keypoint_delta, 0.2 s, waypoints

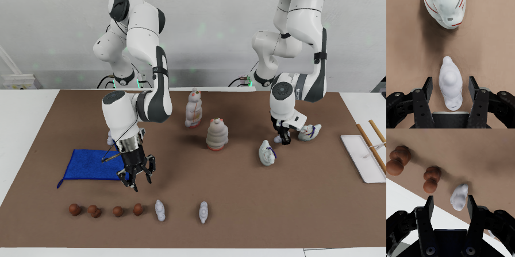R -172 767 309, 15 89 -44, 76 18 62, 54. L 437 850 581, 34 94 5, 10 2 -99, 57. Camera 875, 1 80 60, 100 -2 0

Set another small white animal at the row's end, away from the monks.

R474487524521515517501509550 L502504503495499537504502454
